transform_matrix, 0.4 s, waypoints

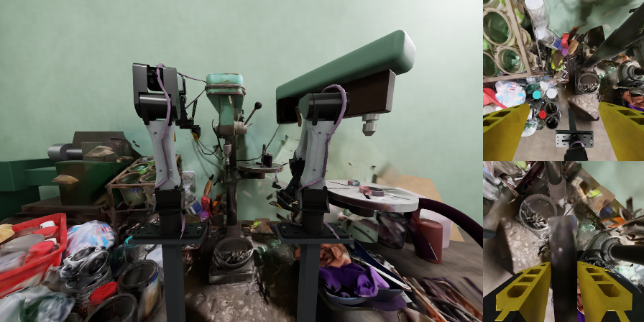R 232 -202 365, 37 29 -88, 67 -74 3, 34. L 276 272 680, 46 2 -89, 3 -100 -1, 94. Camera -416 2 655, 99 0 -12, 0 -100 0
right matrix: 0.646 0.668 0.369 0.232 0.601 -0.743 0.294 -0.202 0.471 0.031 -0.882 0.365; gripper: 0.034
left matrix: 0.888 0.028 0.460 0.276 0.021 -1.000 0.022 0.272 0.460 -0.010 -0.888 0.680; gripper: 0.094

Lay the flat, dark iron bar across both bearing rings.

right matrix: 0.841 0.320 0.437 0.205 0.277 -0.947 0.162 -0.308 0.466 -0.015 -0.885 0.500; gripper: 0.009
